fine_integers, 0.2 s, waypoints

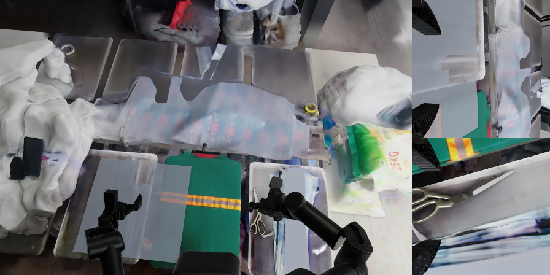R 369 -283 51, 2 1 -100, -36 -93 -2, 105. L 470 342 127, 77 -20 -60, -22 -97 3, 105. Camera 39 8 1425, 48 -2 -88, -3 -100 1
36863,-28309,5053,-30756,5675,-205,10520,46995,34165,12741,26867,-2821,13318,10520

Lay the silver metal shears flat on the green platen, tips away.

36875,-27611,4854,-30783,5639,-203,10520,46995,34165,12741,26867,-2822,13318,10520
